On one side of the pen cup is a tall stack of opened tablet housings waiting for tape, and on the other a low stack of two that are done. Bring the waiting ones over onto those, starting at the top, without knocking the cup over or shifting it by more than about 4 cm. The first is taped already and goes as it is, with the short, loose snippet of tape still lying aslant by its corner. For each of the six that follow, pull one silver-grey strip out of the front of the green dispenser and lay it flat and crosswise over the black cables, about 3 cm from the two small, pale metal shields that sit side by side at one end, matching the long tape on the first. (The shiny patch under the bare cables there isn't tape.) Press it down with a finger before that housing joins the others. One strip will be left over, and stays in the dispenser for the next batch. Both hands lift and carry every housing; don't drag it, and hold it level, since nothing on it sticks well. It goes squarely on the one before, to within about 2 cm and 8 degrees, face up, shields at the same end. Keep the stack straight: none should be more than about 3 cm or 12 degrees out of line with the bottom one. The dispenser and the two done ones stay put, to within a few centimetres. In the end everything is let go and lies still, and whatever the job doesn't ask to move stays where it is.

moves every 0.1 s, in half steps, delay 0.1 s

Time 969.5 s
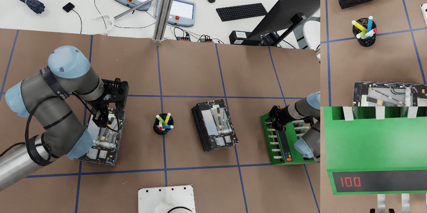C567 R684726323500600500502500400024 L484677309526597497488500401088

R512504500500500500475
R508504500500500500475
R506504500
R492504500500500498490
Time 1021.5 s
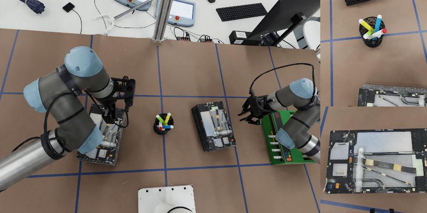C567 R636712324475597494480501598024 L493685316524597498493499400088

L688580544500484502500
L746588535502480502500
L692564522502484500500
L752572509502480500500
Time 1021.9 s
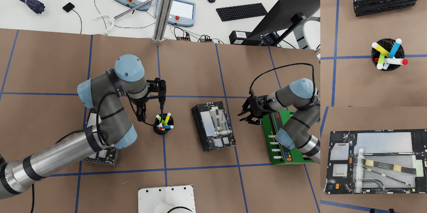C567 R636712324475597494480501598024 L519697322523597500500500400088

L696552502500484498500
L750554487500480498500
L784548467500478496500
L734536469500482496500
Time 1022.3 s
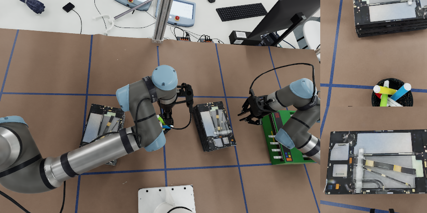C567 R635712324475597494480501598024 L550705323523597502509500400088

L743526455500480496500
L719514448500482496500
L681508454500486496500
L628504463500490496500
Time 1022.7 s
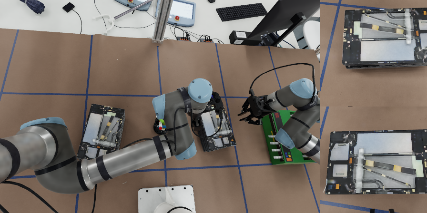C567 R635712324475597494480501598024 L575708318524597504516500401088

L578500477500494498500
L542500486
L522500494
L510500498
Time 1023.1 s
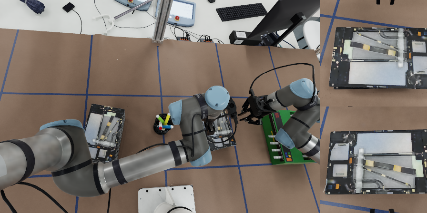C567 R635712324475597494480501598024 L587708315525597505519500402088

L506500500
hold
hold
hold
